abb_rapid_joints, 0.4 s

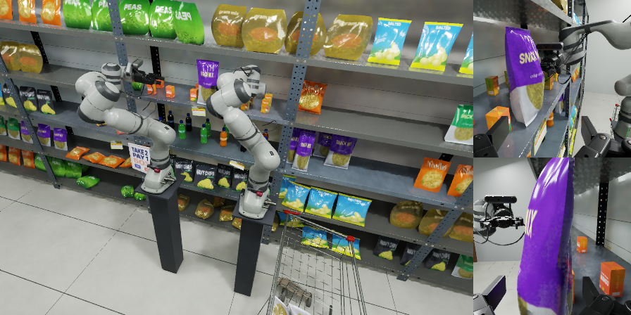R joints -55 -40 64 -132 121 83 -109, 445 124 904, 6 100 -6, 100 -6 -2, 88. L joints -19 -55 61 -133 -35 87 95, 303 413 930, 28 -95 -13, -96 -28 0, 85. Camera -1075 -414 1415, 81 18 -56, 26 -96 6
T_ROB_R: MoveAbsJ [-55.0,-39.7,64.0,-132.5,120.7,83.3,-108.7], vmax, fine, tool0;
T_ROB_R: g_MoveTo 88.2;
T_ROB_L: MoveAbsJ [-19.3,-55.0,61.1,-132.6,-35.3,86.6,95.3], vmax, fine, tool0;
T_ROB_L: g_MoveTo 84.9;

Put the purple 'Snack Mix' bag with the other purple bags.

T_ROB_R: MoveAbsJ [-55.7,-39.1,67.2,-130.1,122.1,85.6,-109.0], vmax, fine, tool0;
T_ROB_R: g_MoveTo 88.1;
T_ROB_L: g_MoveTo 85.2;
